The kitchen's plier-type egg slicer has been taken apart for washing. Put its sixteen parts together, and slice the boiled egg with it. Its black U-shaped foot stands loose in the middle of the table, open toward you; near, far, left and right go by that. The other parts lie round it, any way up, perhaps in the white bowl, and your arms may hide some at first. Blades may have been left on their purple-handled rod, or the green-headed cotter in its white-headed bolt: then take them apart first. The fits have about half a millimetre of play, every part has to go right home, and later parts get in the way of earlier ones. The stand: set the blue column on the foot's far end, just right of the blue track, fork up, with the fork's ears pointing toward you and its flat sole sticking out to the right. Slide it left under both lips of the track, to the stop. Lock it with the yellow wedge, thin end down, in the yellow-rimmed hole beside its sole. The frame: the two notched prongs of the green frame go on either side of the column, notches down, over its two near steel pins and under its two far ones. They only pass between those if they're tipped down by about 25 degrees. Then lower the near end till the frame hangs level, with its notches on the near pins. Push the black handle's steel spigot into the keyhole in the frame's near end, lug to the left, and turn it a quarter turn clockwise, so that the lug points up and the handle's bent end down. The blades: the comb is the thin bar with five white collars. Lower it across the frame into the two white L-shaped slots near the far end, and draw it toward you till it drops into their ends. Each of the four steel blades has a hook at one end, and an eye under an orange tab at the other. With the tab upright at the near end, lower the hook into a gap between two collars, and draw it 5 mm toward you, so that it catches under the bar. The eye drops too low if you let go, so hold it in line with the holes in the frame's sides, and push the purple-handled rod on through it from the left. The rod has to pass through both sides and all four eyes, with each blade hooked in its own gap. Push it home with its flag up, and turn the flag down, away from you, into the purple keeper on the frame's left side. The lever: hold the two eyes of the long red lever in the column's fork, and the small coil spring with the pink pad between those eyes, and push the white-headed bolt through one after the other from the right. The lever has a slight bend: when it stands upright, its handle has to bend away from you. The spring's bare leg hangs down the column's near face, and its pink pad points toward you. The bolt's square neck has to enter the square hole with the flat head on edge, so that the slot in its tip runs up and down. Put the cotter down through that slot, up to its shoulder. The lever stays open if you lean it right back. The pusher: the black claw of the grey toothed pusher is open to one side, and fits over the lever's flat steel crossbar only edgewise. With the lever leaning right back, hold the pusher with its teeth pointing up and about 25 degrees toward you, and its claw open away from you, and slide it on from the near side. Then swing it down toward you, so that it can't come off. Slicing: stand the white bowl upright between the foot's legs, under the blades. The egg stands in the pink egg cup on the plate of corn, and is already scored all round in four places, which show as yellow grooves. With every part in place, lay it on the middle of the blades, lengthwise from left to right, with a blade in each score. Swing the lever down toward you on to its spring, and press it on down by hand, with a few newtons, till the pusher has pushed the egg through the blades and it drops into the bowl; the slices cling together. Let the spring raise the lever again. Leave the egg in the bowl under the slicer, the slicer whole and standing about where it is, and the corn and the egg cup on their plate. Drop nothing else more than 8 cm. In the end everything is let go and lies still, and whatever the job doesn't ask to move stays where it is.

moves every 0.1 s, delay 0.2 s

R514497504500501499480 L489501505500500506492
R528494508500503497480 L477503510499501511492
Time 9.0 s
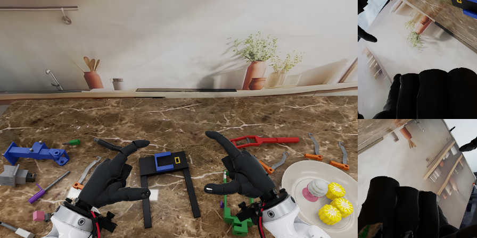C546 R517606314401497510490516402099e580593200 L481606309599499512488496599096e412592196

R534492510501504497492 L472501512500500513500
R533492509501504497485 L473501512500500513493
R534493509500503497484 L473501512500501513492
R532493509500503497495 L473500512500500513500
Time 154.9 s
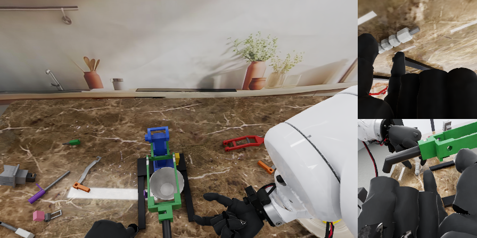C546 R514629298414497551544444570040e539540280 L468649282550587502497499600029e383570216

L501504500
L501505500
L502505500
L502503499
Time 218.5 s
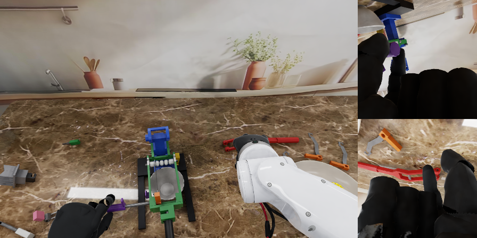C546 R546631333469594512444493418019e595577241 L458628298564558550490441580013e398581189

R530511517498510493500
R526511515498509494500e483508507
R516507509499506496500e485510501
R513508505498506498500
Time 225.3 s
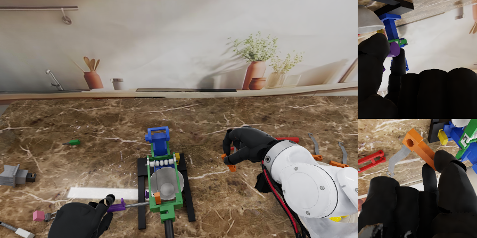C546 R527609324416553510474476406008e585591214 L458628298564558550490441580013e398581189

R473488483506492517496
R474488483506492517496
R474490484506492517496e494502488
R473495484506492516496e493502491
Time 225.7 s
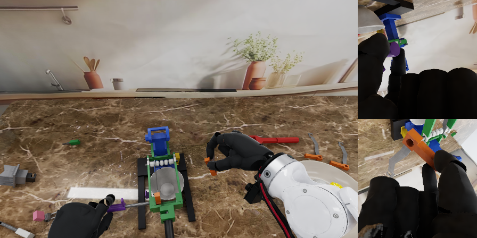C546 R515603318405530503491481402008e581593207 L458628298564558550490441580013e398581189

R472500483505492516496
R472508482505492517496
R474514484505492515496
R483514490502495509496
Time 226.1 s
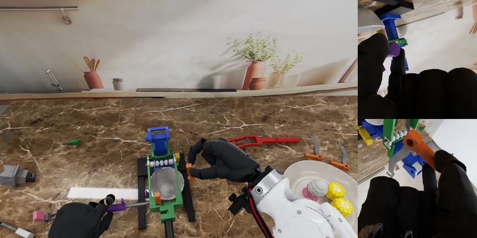C546 R504600311400507493506491401008e577595203 L458628298564558550490441580013e398581189

R487512494501497507496
R488510495503497507496
R488512494502497506496
R490510496501497505496
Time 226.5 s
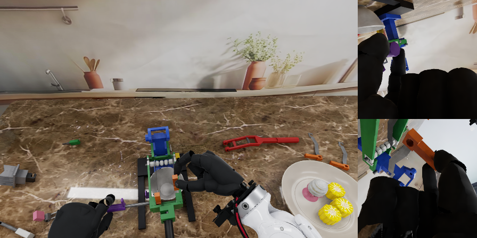C546 R497605307401493486514497401008e572596203 L458628298564558550490441580013e398581189

R492507496501498504496
R496504498
R496503499
R496504500
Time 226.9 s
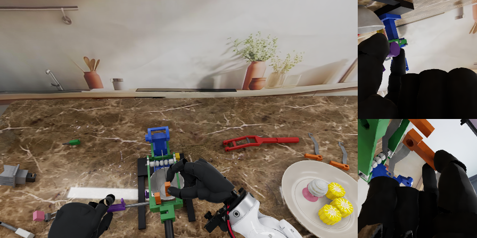C546 R493609305402487483517500402008e570597204 L458628298564558550490441580013e398581189

R495504499
R495505499
R495504499
R497502500
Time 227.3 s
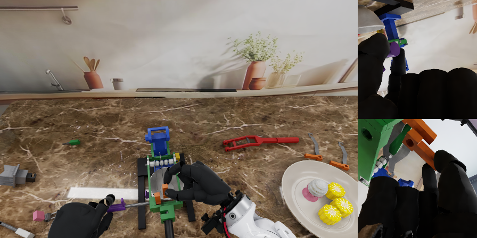C546 R491611305402487483517500402008e568597204 L458628298564558550490441580013e398581189

hold
hold
hold
R500501500
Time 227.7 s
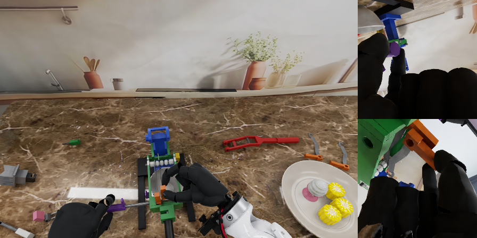C546 R490612305402487483517500402008e567598205 L458628298564558550490441580013e398581189

R500504499499502500496
R500504499
R500502499
hold
hold
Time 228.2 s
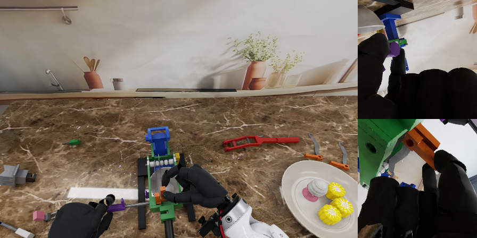C546 R490613305402487484516499401008e567598204 L458628298564558550490441580013e398581189

hold
R502500500
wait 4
R500503499
R500506499
R500506500
R499506500
R498506500
R498505500
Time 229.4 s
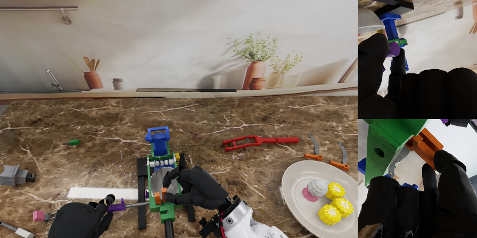C546 R491615304402486485516499401008e567598204 L458628298564558550490441580013e398581189

R499505500
R499505500
R499504500
hold
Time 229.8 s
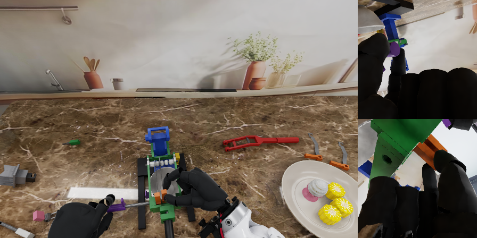C546 R491617304402487485516499401008e566598204 L458628298564558550490441580013e398581189

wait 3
R498499499
R498499498
R498499497500501500496
R498499496
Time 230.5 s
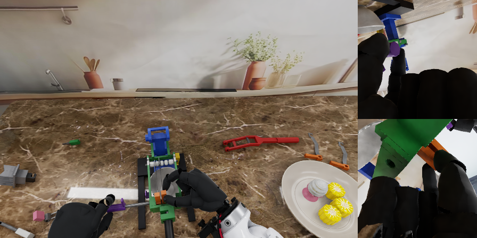C546 R490618304402487485516499401008e566598204 L458628298564558550490441580013e398581189

R498500496
R499500498
R499500498
R499499498
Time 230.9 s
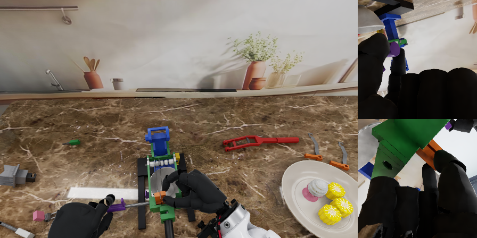C546 R490617304402487486515499401008e566598203 L458628298564558550490441580013e398581189

R499499498
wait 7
R500501500
R500502500
hold
hold
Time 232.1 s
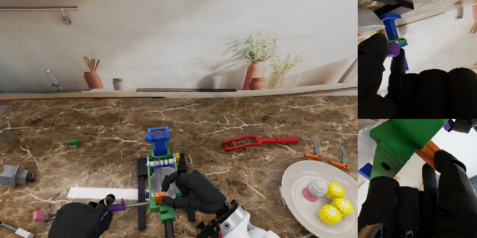C546 R490617303402487485515499401008e566598203 L458628298564558550490441580013e398581189

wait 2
L502500500
L504500500
L505500501
L505500501
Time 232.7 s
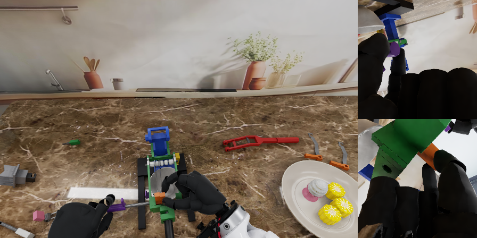C546 R490618303402487485515499401008e566598203 L458628298564558550490441580013e399581189

L505500500
L500500500
L500500500
hold
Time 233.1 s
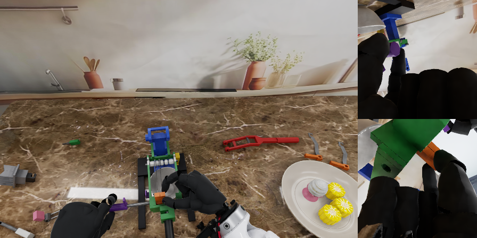C546 R490618303402486485515499401008e566598203 L459628298564558551490441580013e399582189

hold
hold
R500500500
R500499499
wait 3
